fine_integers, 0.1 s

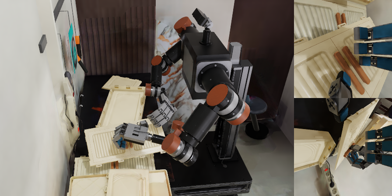R 288 113 142, 77 22 -60, -33 -67 -67, 67, tips -99 -55 142, -118 -139 144, -90 -155 141, -63 -170 138. L 472 229 127, 20 -20 -96, 96 25 15, 21, tips -100 65 136, -100 116 135, -60 109 119, -32 119 108. Camera 501 1559 1322, -9 -82 -56, -99 11 0
28801,11257,14240,-22659,8359,-9862,6743,-9923,-5547,14186,-11804,-13867,14426,-9047,-15458,14123,-6299,-17027,13801,47235,22908,12673,17639,22394,-491,2123,-9958,6483,13611,-9952,11584,13543,-6020,10915,11866,-3222,11942,10811

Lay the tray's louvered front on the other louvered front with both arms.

28317,10175,14448,-22654,8357,-9872,7088,-9922,-5549,14185,-11799,-13861,14425,-9041,-15449,14122,-6293,-17017,13799,47234,22900,12668,17642,22399,-487,1956,-9971,6556,13556,-9974,11617,13559,-6026,10925,11877,-3226,11950,10817
